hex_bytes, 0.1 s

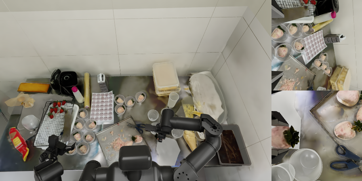R 188 1239 388, 1 100 0, 20 0 98, 49. L -450 1088 330, 29 57 77, 94 0 -35, 107. Camera 1345, 0 83 55, 100 0 0

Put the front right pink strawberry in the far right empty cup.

6F08BE7FE8097FA84B8FB800800800800800800000
